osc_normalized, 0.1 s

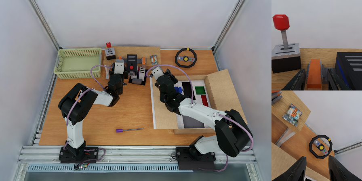R 376 -154 224, 96 -12 -26, 11 -66 74, 31. L 466 99 193, 100 -2 4, -2 -100 0, 29. Camera -167 3 961, 50 0 -86, 0 -100 0

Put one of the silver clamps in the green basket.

[-0.019, 0.064, -0.008, 0.101, -0.051, 0.005, 0.36, 0.000, 0.000, -0.002, 0.000, 0.000, 0.000, 0.35]
